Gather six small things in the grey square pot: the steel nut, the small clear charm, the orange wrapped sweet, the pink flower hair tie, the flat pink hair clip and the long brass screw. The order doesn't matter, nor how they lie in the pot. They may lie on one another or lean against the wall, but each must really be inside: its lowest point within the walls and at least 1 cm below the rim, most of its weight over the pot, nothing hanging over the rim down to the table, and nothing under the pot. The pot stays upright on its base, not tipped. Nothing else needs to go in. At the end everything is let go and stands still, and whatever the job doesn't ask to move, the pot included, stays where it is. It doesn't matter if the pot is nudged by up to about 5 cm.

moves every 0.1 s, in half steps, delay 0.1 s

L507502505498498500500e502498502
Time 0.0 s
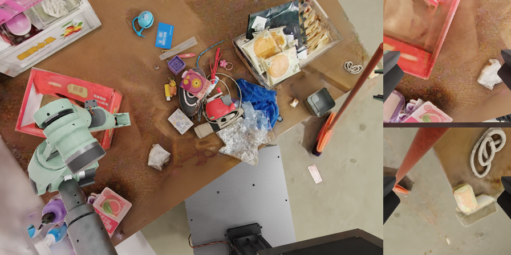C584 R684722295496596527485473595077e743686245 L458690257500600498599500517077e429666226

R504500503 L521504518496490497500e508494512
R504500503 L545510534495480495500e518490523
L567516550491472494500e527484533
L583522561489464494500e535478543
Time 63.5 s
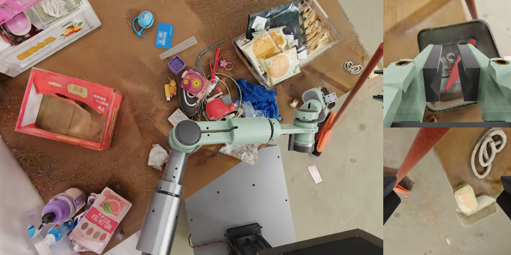C584 R684722295496596527485473595076e743686245 L638724282560577522535499406014e511653250

L492478499500500500532
L496488499500500500523
L498498500500500500505
hold
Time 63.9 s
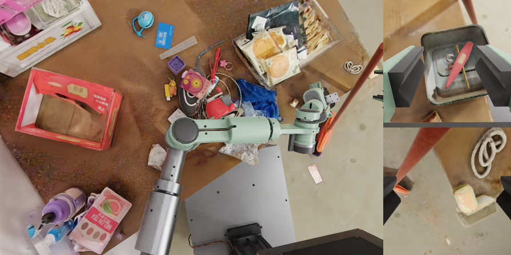C584 R684722295496596527485473595076e743686245 L637721282560577522535499406046e510651252

Le502490502
Le502490502
hold
hold
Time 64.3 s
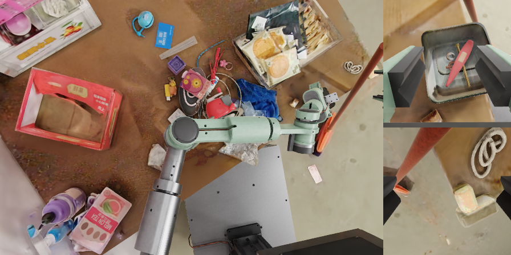C584 R684722295496596527485473595076e743686245 L637721282559577522535499406046e510650252

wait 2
L490498498499494504500
L479498494496490510500
L475498494496490510500
L474496496496490510500
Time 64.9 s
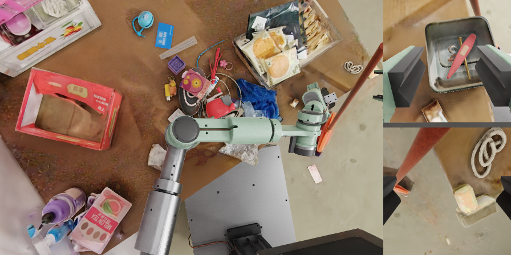C584 R684722295496596527485473595076e743686245 L633721281554581523541499409046e510648253

L474498496496490510500e503472507
L476498496497490508500
L477496494496490510500
L474500496496490510500
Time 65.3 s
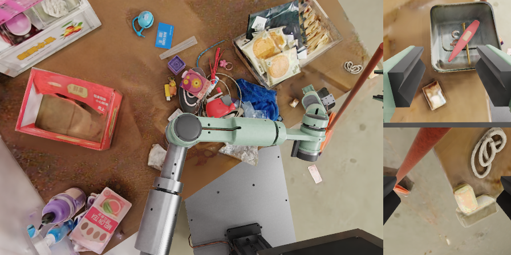C584 R684722295496596527485473595076e743686245 L627721280546585525548499412046e511644254

L475500494496490510500
L475502494496490510500
L474502496496490510500
L475504494496490510500e508474503
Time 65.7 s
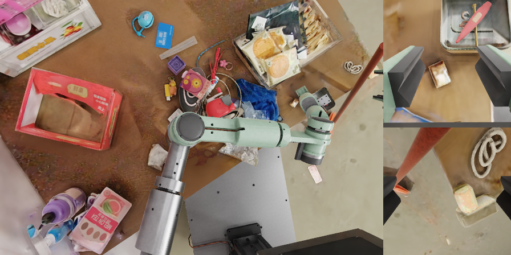C584 R684722295496596527485473595076e743686245 L622721279538589526555500416046e512641254

L487502496499494506500e505476505
L488502498499494504500
L482506499497492506500
L486506498497494506500
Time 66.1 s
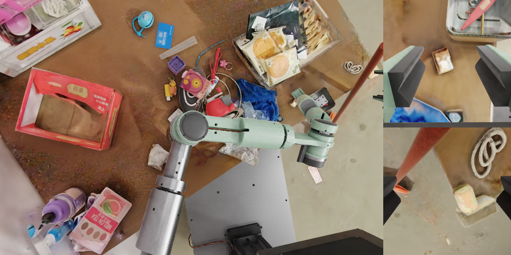C584 R684722295496596527485473595076e743686245 L619722277533591526559501419046e513639254

L490510498
L492512499
L492512499e495492503
L494508501e497488504
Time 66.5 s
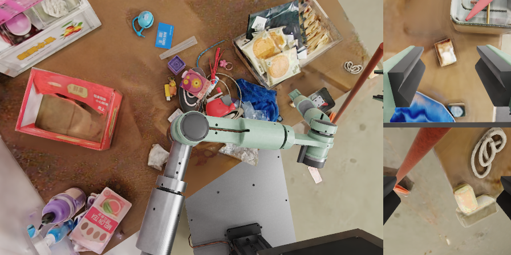C584 R684722295496596527485473595076e743686245 L616725277531591526560502420046e513639254

L497506504
L502510502
L502510502
L500510502
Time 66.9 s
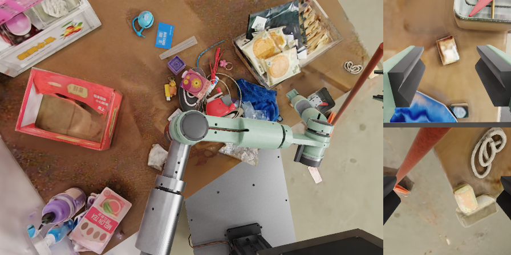C584 R684722295496596527485473595076e743686245 L616726278531591526561502420046e513638255

L500508502
L502506500
L502504500e506490501
L502506502e506488501
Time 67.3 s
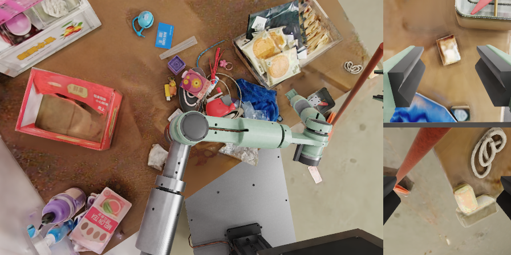C584 R684722295496596527485473595076e743686245 L616728278531591526560502420046e513639254

L501504504
L502504502
L502504500
L502504500
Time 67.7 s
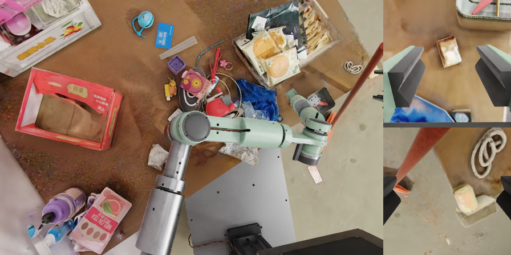C584 R684722295496596527485473595076e743686245 L617728278531591526561502420046e514638254

L502504500
L500504502
L502504502
L502506500
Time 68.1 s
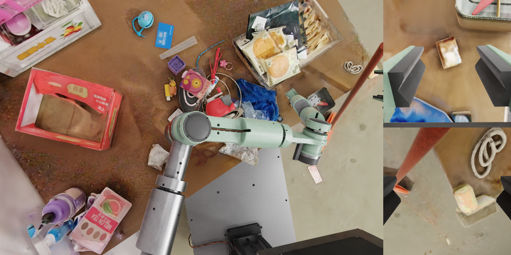C584 R684722295496596527485473595076e743686245 L617729279531591526561502420046e514638254

L502506500
L502504502e506488501
L502504502e506486501
hold
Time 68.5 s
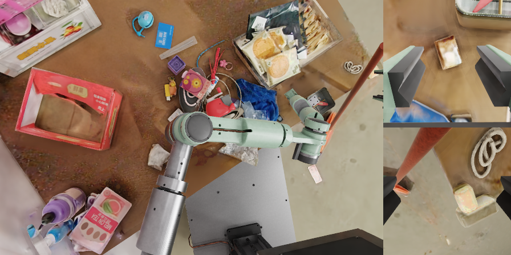C584 R684722295496596527485473595076e743686245 L618731279531591526560502420046e515638254

hold
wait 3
L502506502502504502500
L503512505504510503500
L505514505502506500500
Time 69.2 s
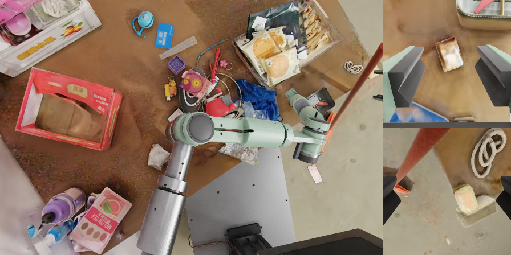C584 R684722295496596527485473595076e743686245 L618732279531591526557504418046e516638254

L505516505
L504514503
L504510503
L504508503
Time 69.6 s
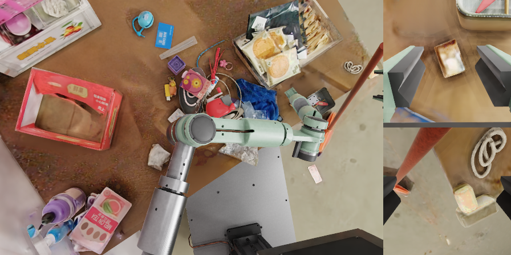C584 R684722295496596527485473595076e743686245 L619734280532591526557503418046e517639253

L502506500
hold
hold
L500500502500500500467
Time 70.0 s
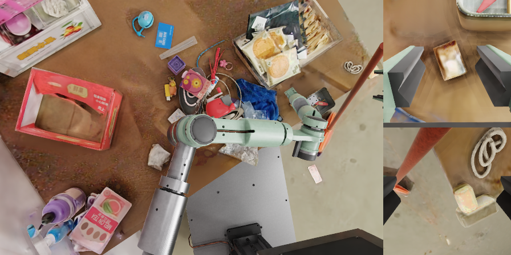C584 R684722295496596527485473595076e743686245 L619735280532591526557503418046e517639253

L500500502500500500467
L500500500500500500477
L500500500500500500491
L500500500500500500491
